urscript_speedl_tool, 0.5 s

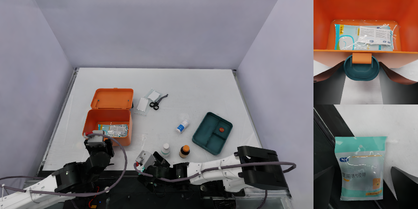R -11 820 163, -55 75 36, 55 0 84, 86. L -228 733 278, -2 33 94, 100 -2 2, 49. Camera 839, 1 83 56, 100 -2 0

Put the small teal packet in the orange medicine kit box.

speedl(in_tool([-0.003, 0.001, 0.005, 0.01, 0.00, 0.01]), a=5) # right
rq_move(0) # right
speedl(in_tool([0.000, 0.000, 0.000, 0.00, 0.00, 0.00]), a=5) # left
rq_move(240) # left
